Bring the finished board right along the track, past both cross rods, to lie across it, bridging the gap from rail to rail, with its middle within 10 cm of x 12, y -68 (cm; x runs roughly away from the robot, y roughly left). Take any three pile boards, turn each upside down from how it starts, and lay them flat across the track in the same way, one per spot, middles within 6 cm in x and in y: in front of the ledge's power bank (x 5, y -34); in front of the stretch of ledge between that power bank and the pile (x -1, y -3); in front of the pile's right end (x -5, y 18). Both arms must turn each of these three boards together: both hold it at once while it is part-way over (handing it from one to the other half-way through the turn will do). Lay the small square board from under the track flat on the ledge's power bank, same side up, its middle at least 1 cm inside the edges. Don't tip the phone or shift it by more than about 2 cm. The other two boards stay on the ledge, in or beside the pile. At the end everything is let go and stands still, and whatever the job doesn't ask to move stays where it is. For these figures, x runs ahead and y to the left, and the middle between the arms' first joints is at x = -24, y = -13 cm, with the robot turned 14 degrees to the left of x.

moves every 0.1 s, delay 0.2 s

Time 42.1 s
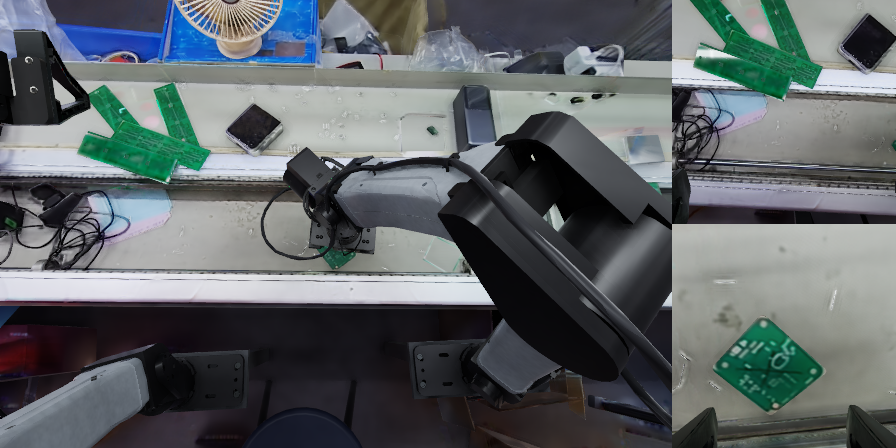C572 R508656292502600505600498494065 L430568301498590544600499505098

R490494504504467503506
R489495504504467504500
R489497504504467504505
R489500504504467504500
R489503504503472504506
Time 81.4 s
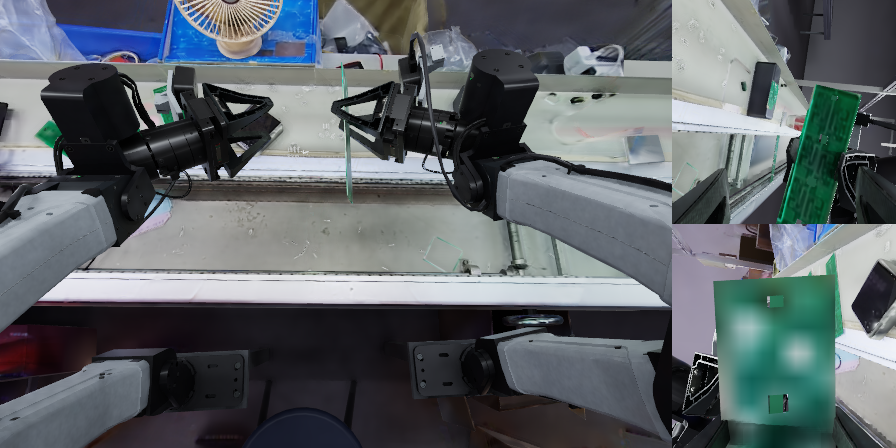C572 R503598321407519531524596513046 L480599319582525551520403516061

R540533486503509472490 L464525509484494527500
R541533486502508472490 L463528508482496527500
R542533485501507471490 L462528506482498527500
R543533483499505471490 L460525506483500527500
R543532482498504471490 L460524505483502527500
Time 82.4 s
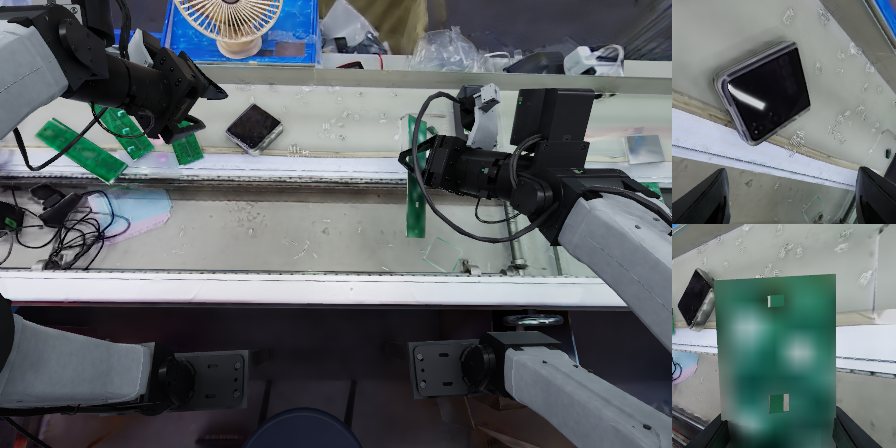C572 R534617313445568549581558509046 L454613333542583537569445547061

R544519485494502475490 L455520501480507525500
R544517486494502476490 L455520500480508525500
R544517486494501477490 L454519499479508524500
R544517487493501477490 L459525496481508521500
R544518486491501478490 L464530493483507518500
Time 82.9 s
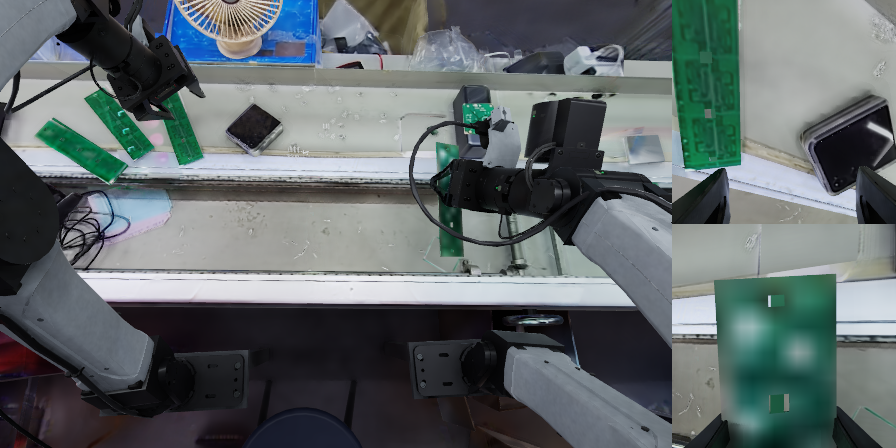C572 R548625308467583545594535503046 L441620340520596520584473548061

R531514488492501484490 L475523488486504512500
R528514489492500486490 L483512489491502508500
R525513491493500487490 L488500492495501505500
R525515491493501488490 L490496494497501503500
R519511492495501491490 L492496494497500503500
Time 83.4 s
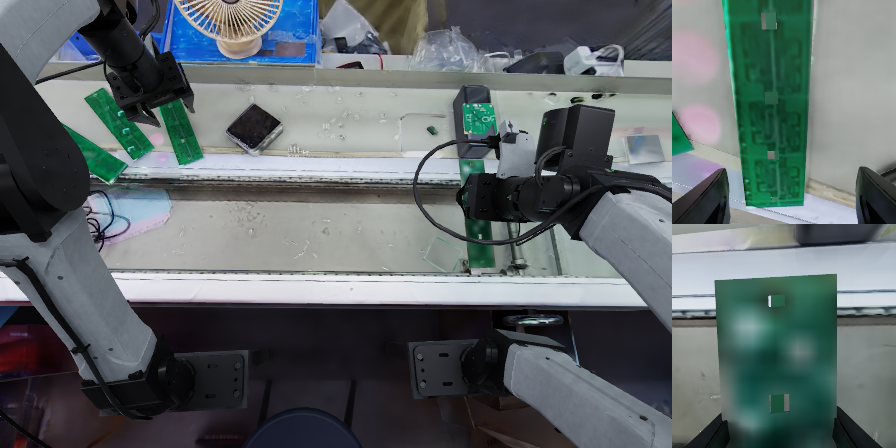C572 R561631305488591539599513500046 L432630342504600504590495544061

R513511494497501494490 L493496494497500502500
R509513495498500496490 L494497495497500502500
R507516495497500497490 L496499496
R506517494497501498490 L498500497
R505514495 L500502498
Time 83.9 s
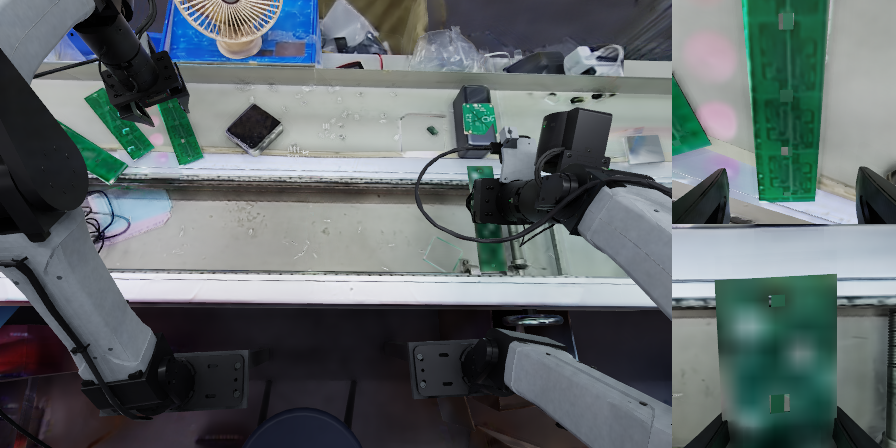C572 R567635304498594534600502500046 L430628341501600502590498543061

R505513495 L501503499
R505513495498501499490 L500502500
R505512495 L500502501
R504510495 L500502501
R503507495
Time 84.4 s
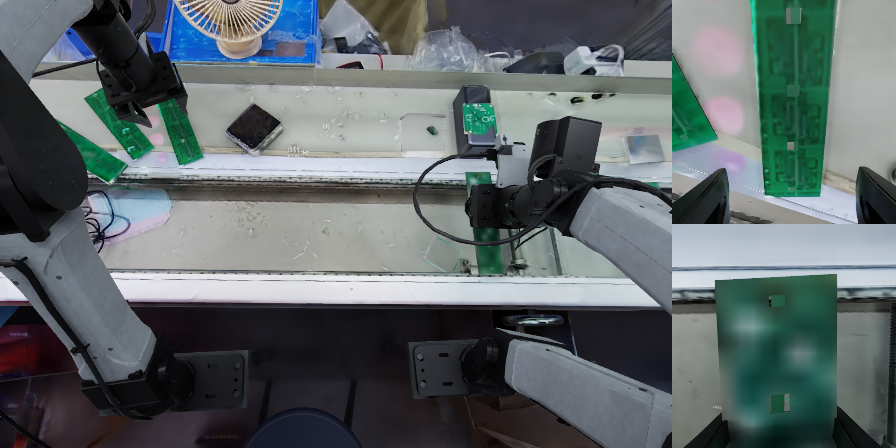C572 R568639303499594533600501500046 L430628340500600501590499543061

R502506494
R502506493
R502506493
R502506493
R501504494
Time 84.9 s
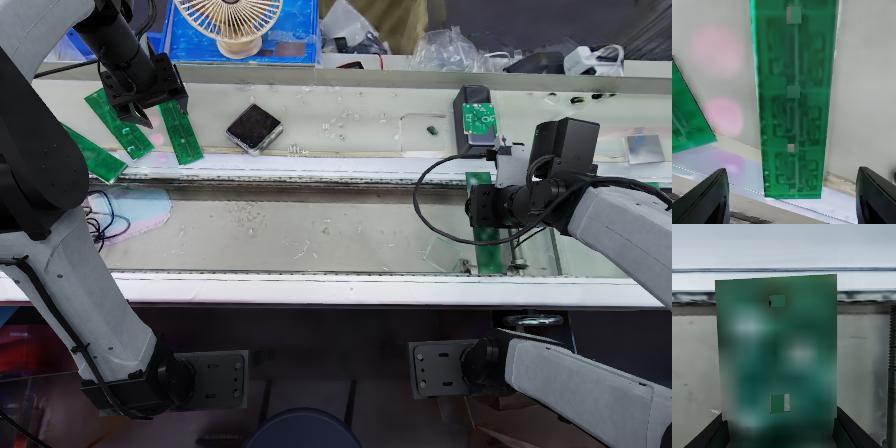C572 R569640304499594533600501500046 L430629340500600500590500543061

R500503496
R500501498
hold
hold
hold
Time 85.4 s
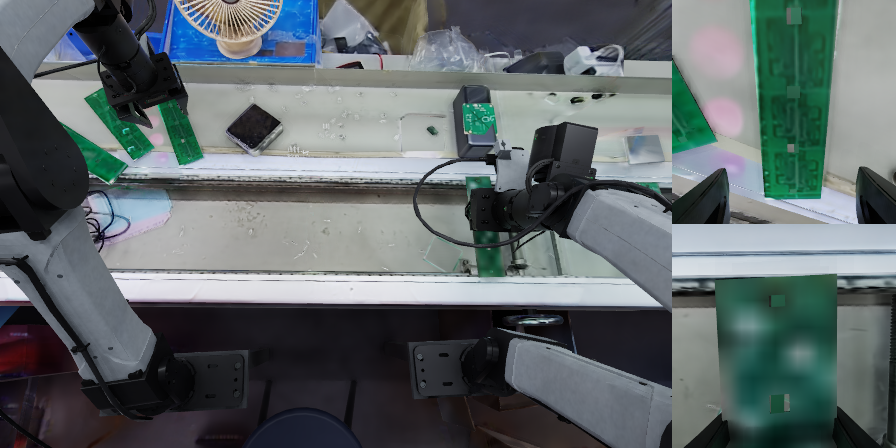C572 R569641302500595532600500499046 L430629340500600500590500543061

R500502499 L501511499
R500504500 L502520498
R500504500 L502524497500501499500
R500504501 L502524497
R500503502 L502521501
R500502503 L502521500
R500501503 L502518499
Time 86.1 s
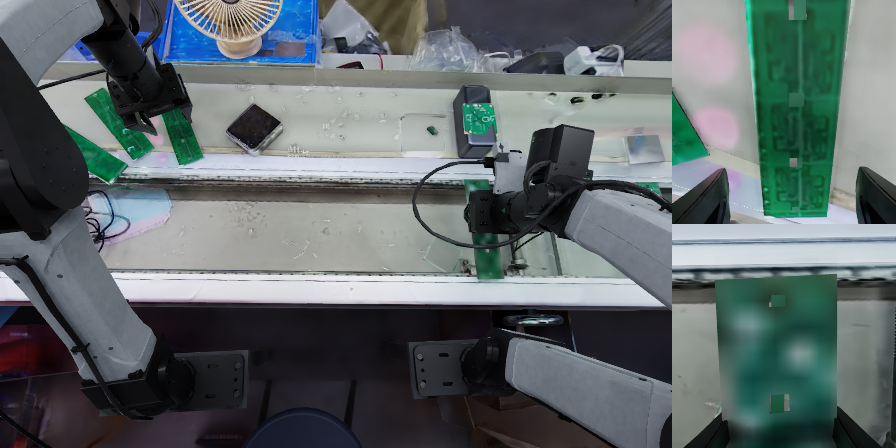C572 R569643301499595531600501499046 L430634340500600501591499542061

R501501503 L502516498
R500502503 L502515498
R500503502 L502516497
R500503502 L502517496
R500503502 L502514496
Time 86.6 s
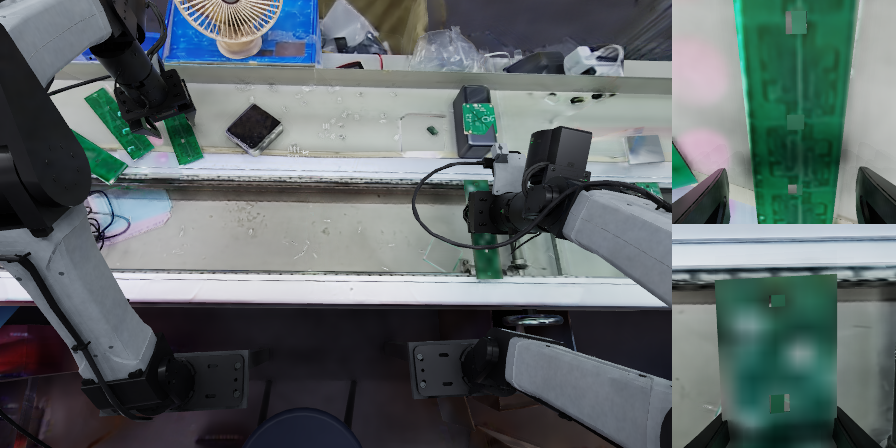C572 R569644302500595531600501499046 L430638340500600502591499542061

R500503503 L502511496
R500502503 L502508496
R500501503 L502508496
R500500503 L502506496498501500495
R500500503 L502504497498501500495
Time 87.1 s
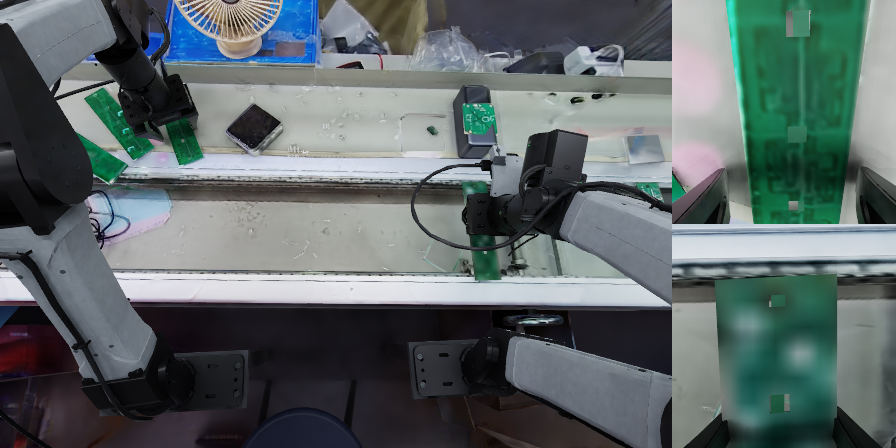C572 R569645301500595531600501499046 L430640340500600502591499542061

R500500502 L502503498499501500492
L502503498499500500492
L502503498499500500492
L502503498499500500492
L501503498499500500492
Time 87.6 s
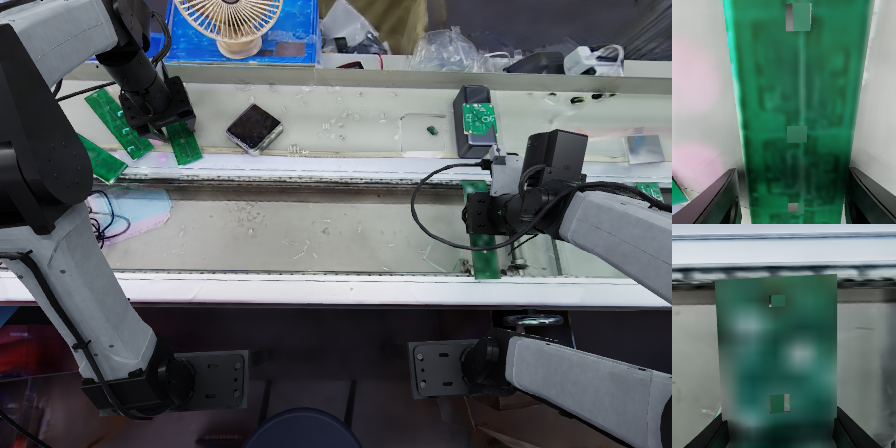C572 R569645302500595531600501499046 L430641340500600501591499542050

L501503497498500500492
L501503497499500500495
L501503498499500500495
L502503497499500500506
L502503498
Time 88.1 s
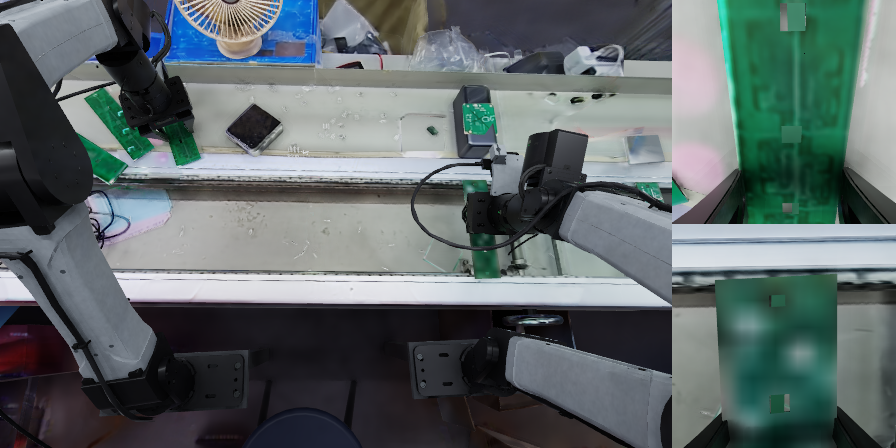C572 R569645302500595532600501499046 L430641340500600501591499542045

L501503498
L501503497
L501503497
L502503497
L502503497
L502503498
R500501502 L501503497
R500501505 L501503497
R500501505 L501503497
R501499505 L502503497
R501500505 L502503497
R501501505 L502503497
R501501505 L501503497
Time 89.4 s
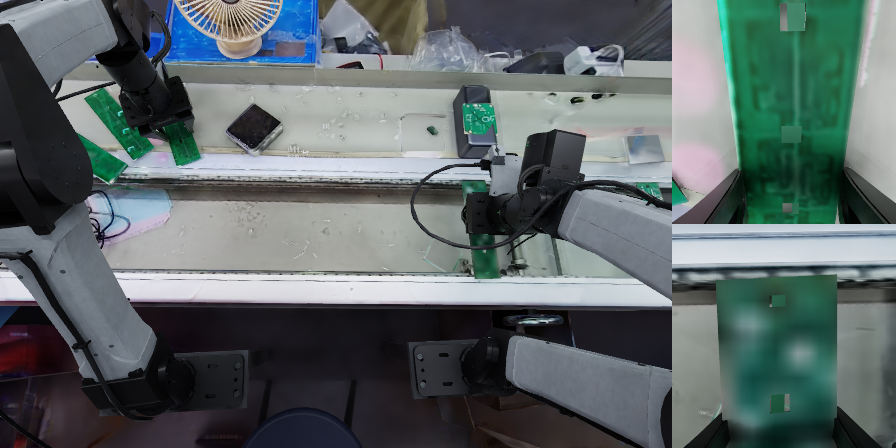C572 R569646302500595531600500499046 L430641340500600501591499542045

R501501505 L501503497
R500501505501500499517 L501503497
R500501504501500499517 L502503497
R500501503501500500513 L502503497
R500498503 L502503497
R499498502 L501503497
L501503497
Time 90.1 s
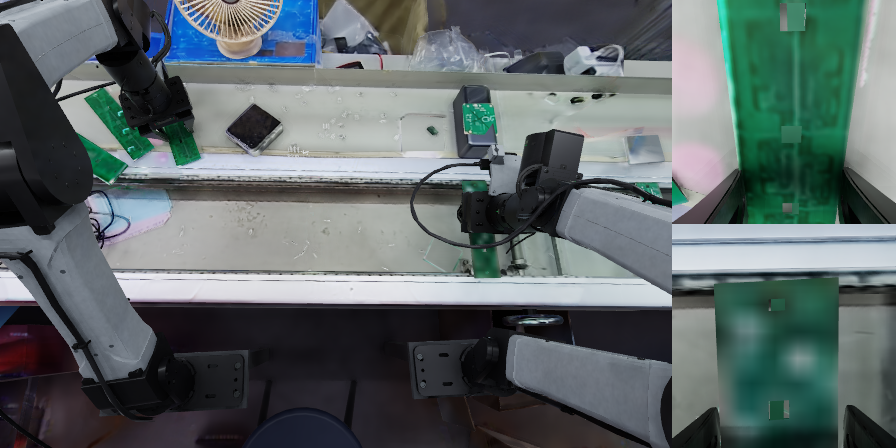C572 R570647303500595531600500499061 L430641340500600501591499542045

R500487500500500500513 L501498497
R500475500500500500513 L502492497
R495457502502500502516 L504474496499500498500
R490444504504500505510 L505456495500499498500
R478451504505500512506 L516448491505497492500
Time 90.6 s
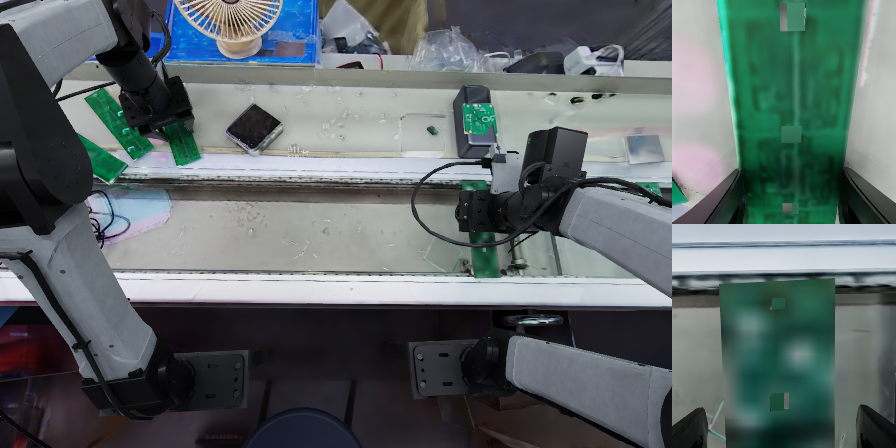C572 R570643303500595532600500499076 L430641340500600501591499542045

R466464501505500518500 L526445489511494487500
R469483496502500517500 L524453489511494488500
R466485499503500520500 L528458492513493485500
R463481505506500523500 L532465495515492482500
R457476509508499526500 L538468490516492479500
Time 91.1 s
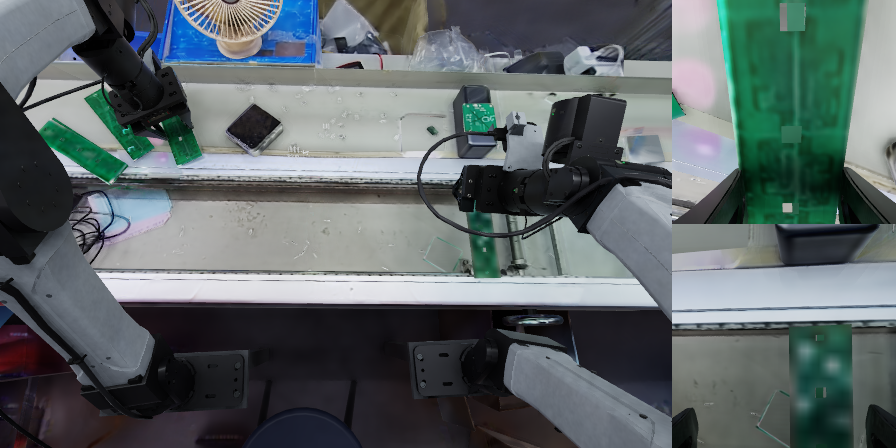C572 R564629307491591540600510500083 L434631335508600503589491544045

R453472512510498528500 L541463493519492477500
R453471513510498529500 L542458498522492476500
R453471513510498530500 L543457501523493475500
R455471512508497531500 L543458501523494475500
R455471513508497531500 L542459501522495474500
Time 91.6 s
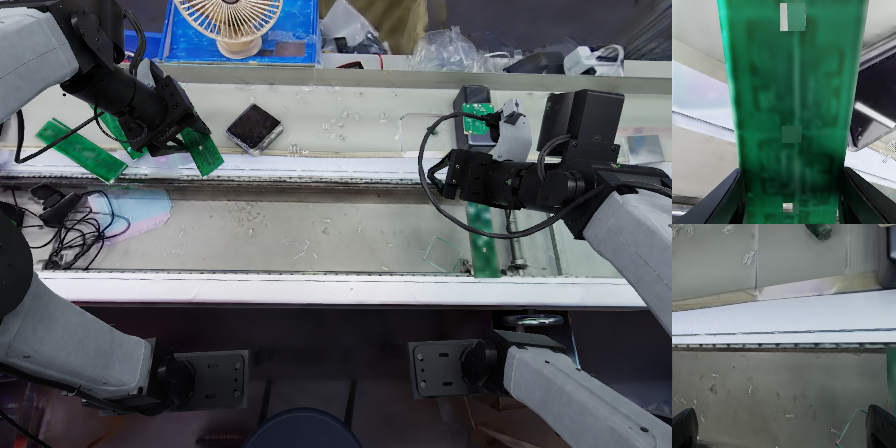C572 R548621310465581548592539502083 L447624326532593518578463550045

R456469513507496531500 L542458501522496474500
R456470513506495532500 L541457501523497473500
R458471512504494532500 L541456501523499473500
R460471512503493531500 L540455501523501472500
R461470511502491531500 L539453502523503472500
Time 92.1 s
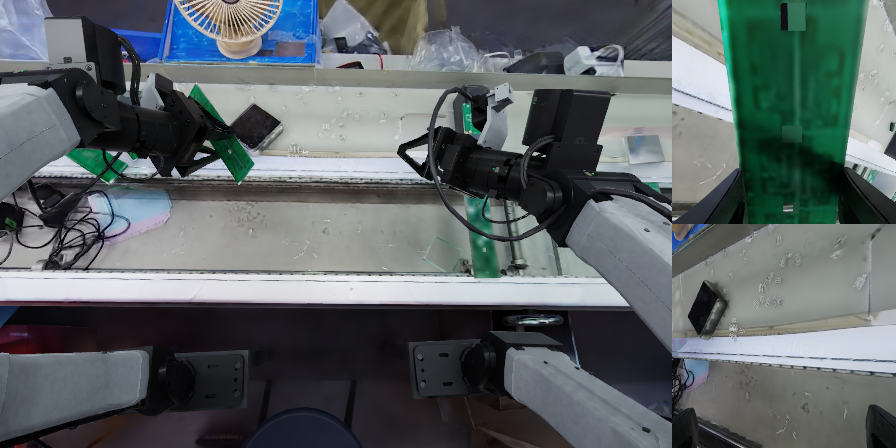C572 R534614314441563551575565506083 L460618321552578535562437547045

R461468511502490530500 L538453500523505472500
R462468510501488530500 L537451499522507473500
R463468508500487529500 L537450498523509473500
R465467507498485527500 L536449497523512473500
R467466506498484526500 L535449495523514474500
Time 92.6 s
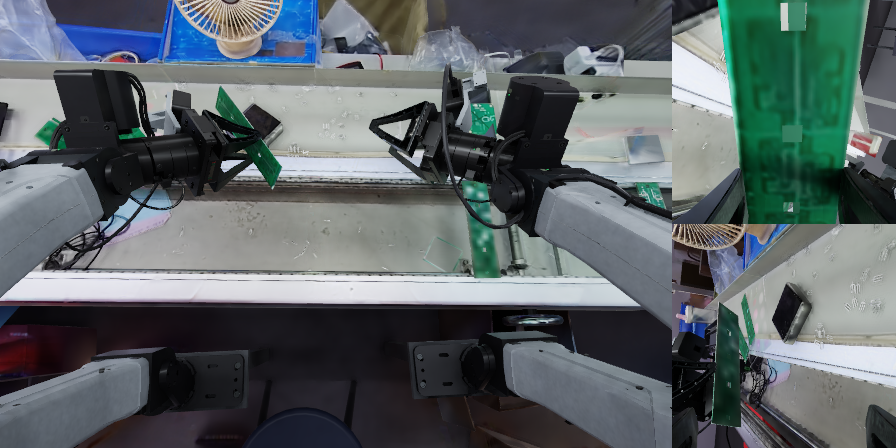C572 R519607319418536544544589508083 L474612317573550547537414534045

R477469504500487519500 L525452498520511481500
R479467505501487517500 L522456497519512483500
R481467505502487515500 L520461495517513485500
R480471505501487513500 L521466492515514486500
R486478502501490510500 L516470493513511490500
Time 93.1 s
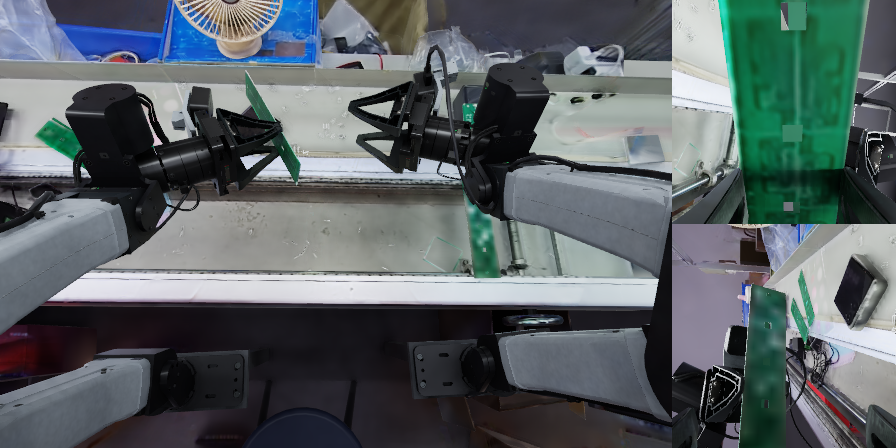C572 R509602321406517530519598504083 L483604315587523544516403518045

R489479501501491508500 L514469493513510492500
R490481501502491507500 L512471493513510493500
R490483502501491506500 L512475492512510493500
R490485501501491505500 L512479492510510494500
R491486501501492505500 L511479492510509494500
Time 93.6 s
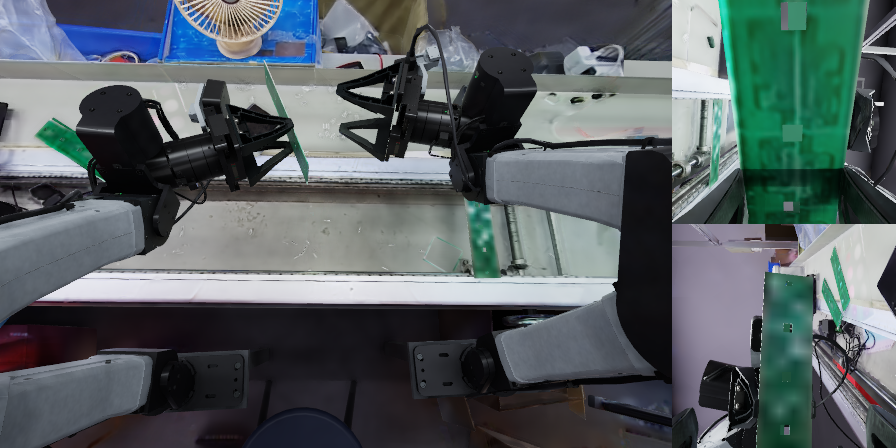C572 R504598323402507519507600500083 L488600314593510536507401511045

R491487501501492505500 L511478492511509494500
R492489501501493504500 L509479492511508495500
R495490500502495503500 L507480493510506497500
R497490500503497502500 L505481494509505498500
R499492500504498501500 L504483495508503498500
